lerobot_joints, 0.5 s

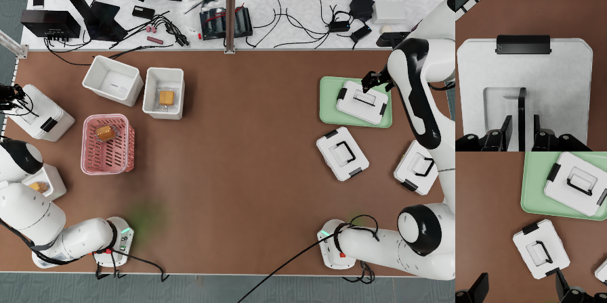R joints -6 1 7 -89 -1 85 -1, 533 -518 465, -9 -1 -100, 6 -100 1, 76. L joints 22 36 16 -83 -10 116 -12, 576 942 182, -2 0 -100, 79 -61 -1, 28. Camera 142 -3 1302, 19 0 -98, 1 -100 0
{"right_j1.pos": -5.8, "right_j2.pos": 1.0, "right_j3.pos": 6.8, "right_j4.pos": -88.8, "right_j5.pos": -0.7, "right_j6.pos": 84.9, "right_j7.pos": -1.4, "right_grip.pos": 86, "left_j1.pos": 22.5, "left_j2.pos": 36.2, "left_j3.pos": 15.6, "left_j4.pos": -82.6, "left_j5.pos": -9.8, "left_j6.pos": 115.8, "left_j7.pos": -11.9, "left_grip.pos": 31}

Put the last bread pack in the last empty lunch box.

{"right_j1.pos": -6.5, "right_j2.pos": 12.9, "right_j3.pos": 6.8, "right_j4.pos": -84.3, "right_j5.pos": -5.3, "right_j6.pos": 88.0, "right_j7.pos": -18.6, "right_grip.pos": 87, "left_j1.pos": 20.6, "left_j2.pos": 29.1, "left_j3.pos": 16.2, "left_j4.pos": -88.8, "left_j5.pos": -9.9, "left_j6.pos": 116.0, "left_j7.pos": -16.8, "left_grip.pos": 77}
